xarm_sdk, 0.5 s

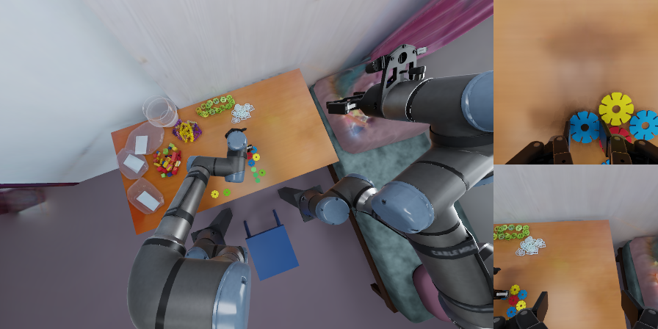R 378 -368 432, 50 0 -87, -3 -100 -1, 88. L 400 -27 18, 0 0 -100, 0 -100 0, 38. Camera 249 -14 890, 9 -3 -100, -35 -94 -1
right.set_servo_cartesian([378.2, -367.6, 431.5, -179.2, -29.8, -2.0])
right.set_gripper_position(850)
left.set_servo_cartesian([399.8, -27.3, 17.9, 179.8, -0.2, -0.1])
left.set_gripper_position(367)

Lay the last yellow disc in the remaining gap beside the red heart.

right.set_servo_cartesian([378.2, -367.6, 431.5, -179.3, -29.8, -2.0])
left.set_servo_cartesian([399.1, -28.3, 18.1, 179.8, -0.2, -0.1])
left.set_gripper_position(512)
